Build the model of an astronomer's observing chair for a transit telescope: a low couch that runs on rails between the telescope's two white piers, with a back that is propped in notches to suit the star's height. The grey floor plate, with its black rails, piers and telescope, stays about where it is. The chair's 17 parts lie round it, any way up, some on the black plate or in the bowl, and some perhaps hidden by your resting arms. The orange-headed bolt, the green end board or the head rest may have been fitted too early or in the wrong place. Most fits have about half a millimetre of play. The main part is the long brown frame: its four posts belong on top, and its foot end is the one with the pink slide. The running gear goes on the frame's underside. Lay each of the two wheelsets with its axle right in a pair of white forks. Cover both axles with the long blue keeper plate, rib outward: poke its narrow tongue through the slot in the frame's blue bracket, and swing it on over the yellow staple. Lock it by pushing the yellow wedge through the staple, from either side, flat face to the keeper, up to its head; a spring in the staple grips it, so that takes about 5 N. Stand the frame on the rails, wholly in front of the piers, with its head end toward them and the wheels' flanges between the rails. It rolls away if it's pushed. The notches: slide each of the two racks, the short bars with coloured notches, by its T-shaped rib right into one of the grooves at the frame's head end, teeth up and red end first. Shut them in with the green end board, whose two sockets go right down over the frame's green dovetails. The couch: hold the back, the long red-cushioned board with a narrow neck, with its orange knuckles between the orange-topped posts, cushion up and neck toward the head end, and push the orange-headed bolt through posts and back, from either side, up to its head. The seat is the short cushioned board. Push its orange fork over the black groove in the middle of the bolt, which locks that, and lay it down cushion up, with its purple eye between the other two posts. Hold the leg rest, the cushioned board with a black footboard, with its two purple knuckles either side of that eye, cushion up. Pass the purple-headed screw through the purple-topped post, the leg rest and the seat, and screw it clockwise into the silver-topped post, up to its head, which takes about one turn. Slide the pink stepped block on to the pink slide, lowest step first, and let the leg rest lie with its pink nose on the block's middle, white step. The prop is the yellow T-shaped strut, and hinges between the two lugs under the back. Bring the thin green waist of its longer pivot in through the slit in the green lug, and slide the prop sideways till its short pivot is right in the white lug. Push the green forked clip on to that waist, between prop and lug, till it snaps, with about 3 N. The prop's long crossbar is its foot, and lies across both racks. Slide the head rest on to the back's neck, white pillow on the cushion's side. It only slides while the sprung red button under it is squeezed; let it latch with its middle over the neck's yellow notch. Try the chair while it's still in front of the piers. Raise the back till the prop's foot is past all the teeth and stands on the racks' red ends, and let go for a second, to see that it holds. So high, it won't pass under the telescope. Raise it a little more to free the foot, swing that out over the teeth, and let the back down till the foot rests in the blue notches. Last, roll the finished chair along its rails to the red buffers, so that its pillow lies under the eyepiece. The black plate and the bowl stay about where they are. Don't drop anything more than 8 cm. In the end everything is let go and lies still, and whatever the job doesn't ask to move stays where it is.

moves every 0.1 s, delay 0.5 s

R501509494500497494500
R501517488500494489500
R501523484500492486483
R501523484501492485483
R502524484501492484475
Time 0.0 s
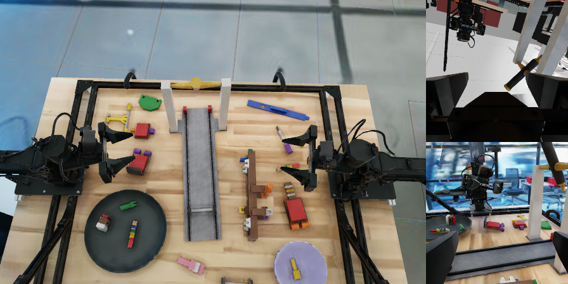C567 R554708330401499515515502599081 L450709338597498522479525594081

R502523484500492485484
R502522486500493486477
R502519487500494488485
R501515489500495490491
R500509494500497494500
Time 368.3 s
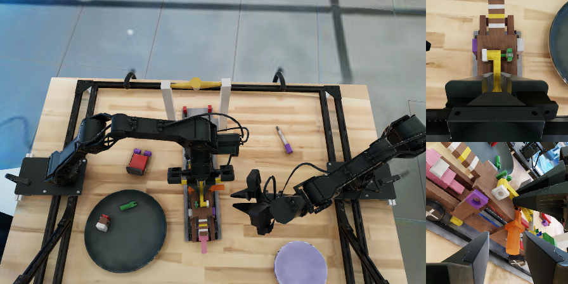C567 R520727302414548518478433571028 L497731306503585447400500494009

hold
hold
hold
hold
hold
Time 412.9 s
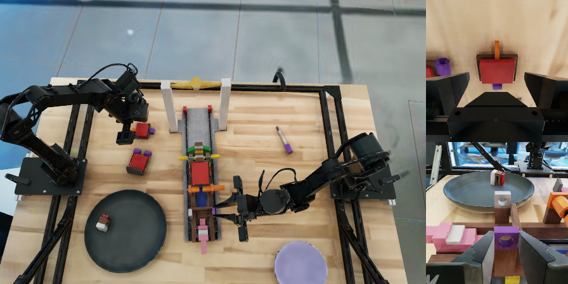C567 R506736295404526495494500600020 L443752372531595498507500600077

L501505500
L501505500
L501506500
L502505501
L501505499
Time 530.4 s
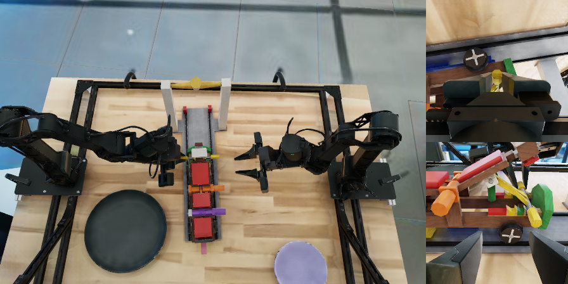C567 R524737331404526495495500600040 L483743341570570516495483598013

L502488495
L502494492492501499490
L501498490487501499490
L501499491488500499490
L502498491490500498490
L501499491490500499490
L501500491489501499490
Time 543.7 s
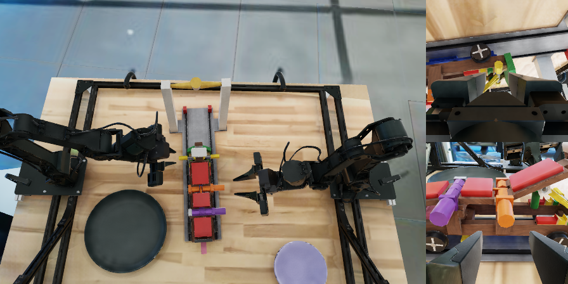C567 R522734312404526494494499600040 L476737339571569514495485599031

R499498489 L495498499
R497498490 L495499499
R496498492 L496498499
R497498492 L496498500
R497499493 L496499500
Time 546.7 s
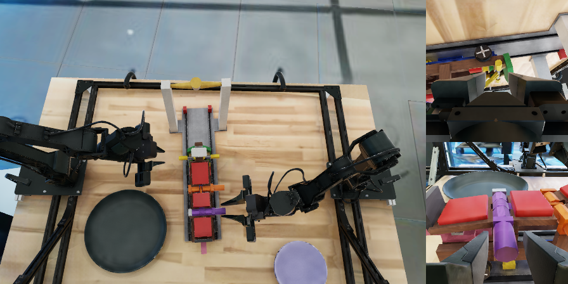C567 R510735296404526498498500600029 L468733338571569514495485599031

R498500531
R497499537
R498500536
R498500535
R499500535
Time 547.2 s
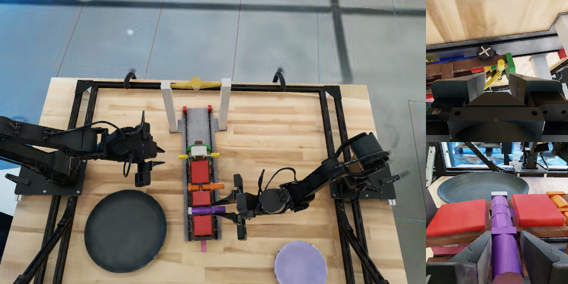C567 R506736299403526498498500600024 L468733338571569514495485599031

R499500536
R498500536
R497499535501500500500
R498500536
R498500533
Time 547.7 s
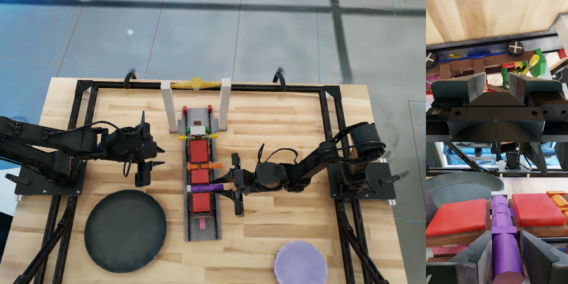C567 R505736317403526498498501600024 L468733338571569514495485599031

R498500528
R499499522
R499500512
R499500510
R499499510501500500500
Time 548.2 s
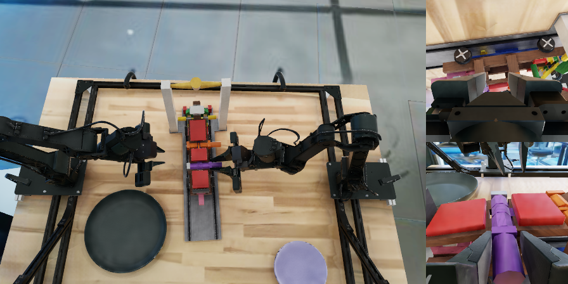C567 R504736335403526499499501600024 L468733338571569514495485599031

R499499512
R499500509
R499499507
R499500504
R500500503
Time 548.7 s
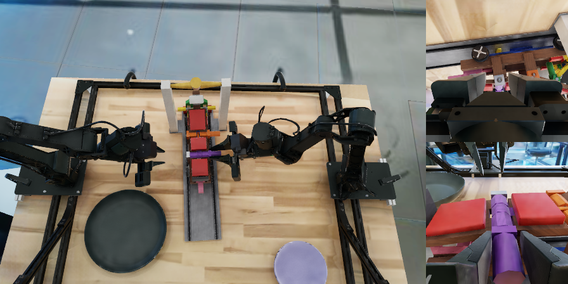C567 R504736343404526498498501600024 L468733338571569514495485599031

R500500504
R499500504
R499500504
R500500505
R500500504
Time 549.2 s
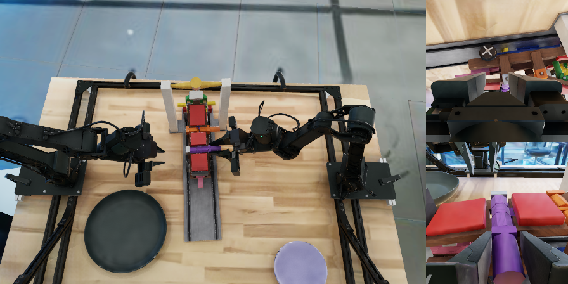C567 R504736346404526498498501600024 L468733338571569514495485599031

R500500503
hold
hold
hold
hold
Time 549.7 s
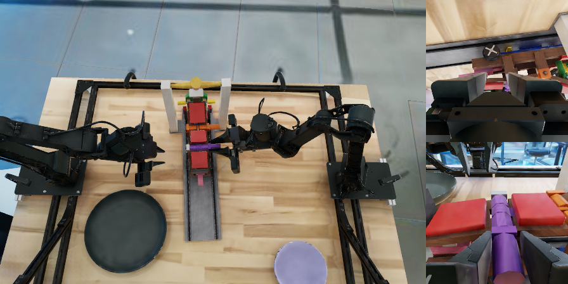C567 R504736347404526498498501600024 L468733338571569514495485599031

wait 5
R503498500500500500511
R506498498500500500511
R513498498500500500510
R518497497
R524495498
R527493499
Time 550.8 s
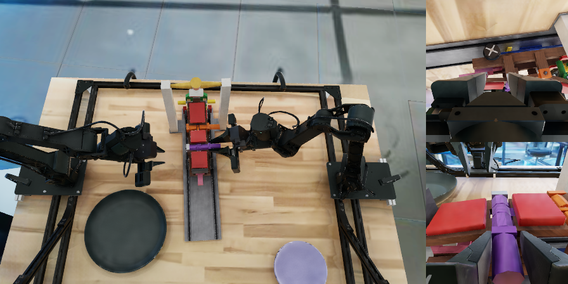C567 R504736348404526498498501600028 L468733338571569514495485599031

R527495496
R522495494
R518496493
R510498495
R508499497
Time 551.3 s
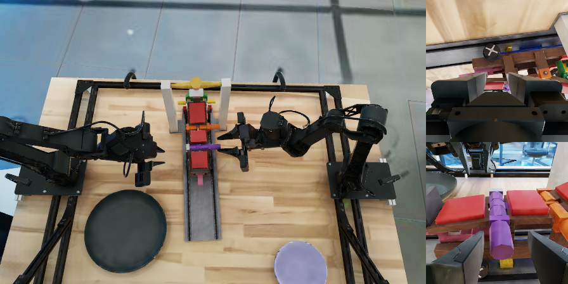C567 R513733348403526499499500600037 L468733338571569514495485599031

R509498496
R509498496
R508499497
R506499496
R505500497
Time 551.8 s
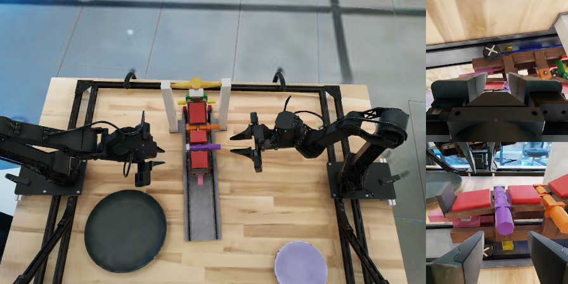C567 R521731347403526499499500600037 L468733338571569514495485599031

R505499497
R506500496
R505500496
R503500497
R501501498
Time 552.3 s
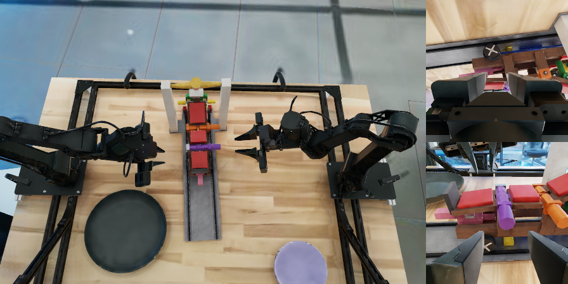C567 R524730346403526499499500600037 L468733338571569514495485599031

R501501498
hold
R501501498
hold
R500500498
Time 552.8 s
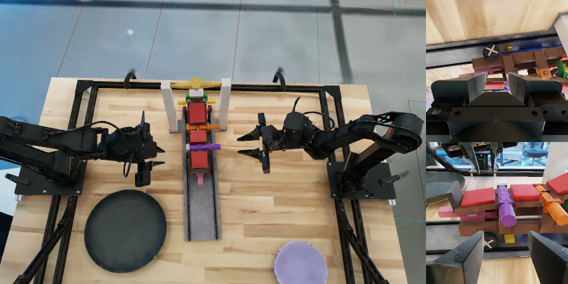C567 R526730345403526499499500600037 L468733338571569514495485599031

hold
R500501498
R500500498
R500500498
R500500498
R500501498
R500501498
R501501498
hold
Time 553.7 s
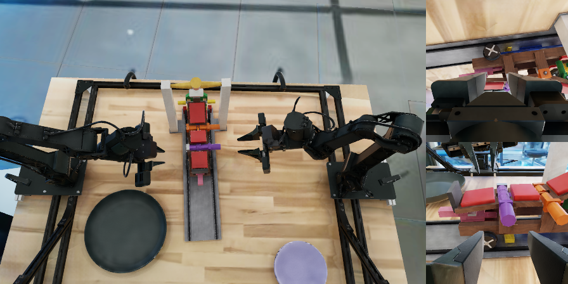C567 R526730345403526499499500600037 L468733338571569514495485599031

hold
hold
hold
hold
hold
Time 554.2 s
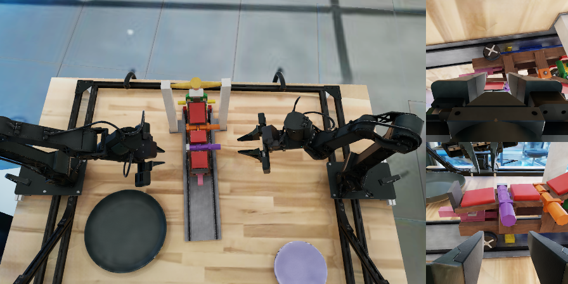C567 R526730345403526499499500600037 L468733338571569514495485599031

hold
hold
hold
hold
hold
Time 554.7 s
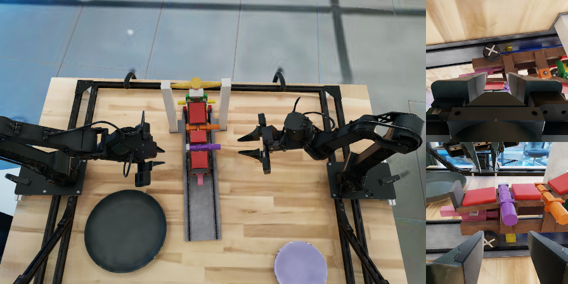C567 R526730345403526499499501600037 L468733338571569514495485599031

done
